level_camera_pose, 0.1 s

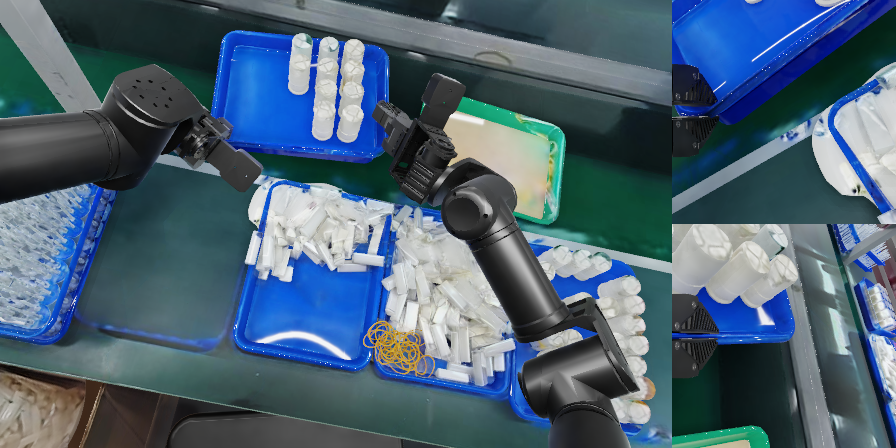R 175 790 527, -16 59 79, 94 33 -5, 4. L -130 790 450, 8 86 51, -63 44 -64, 9. Camera 907, 10 93 34, 99 -10 0
R544697382484559579594533495004 L468698363508586551437544436009

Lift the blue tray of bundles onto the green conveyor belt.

R545701381489559580594533489000 L467701368511585551432544441000
